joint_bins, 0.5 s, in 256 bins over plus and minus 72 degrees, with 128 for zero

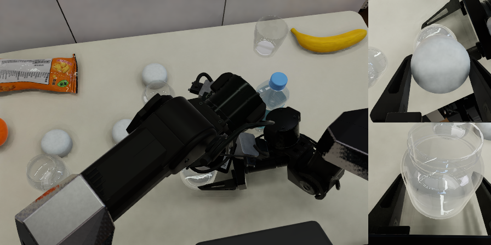R joints 31 121 -24 -74 53 -18, 242 -18 36, 4 97 -24, 100 -3 1, 76. L joints -58 127 -131 77 8 -27, 241 -12 137, 30 -17 -94, -49 -87 0, 61. Camera 38 52 664, 44 -7 -89, -16 -99 0

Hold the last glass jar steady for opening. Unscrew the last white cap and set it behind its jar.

128 128 128 128 128 128 252 129 128 128 127 128 128 115
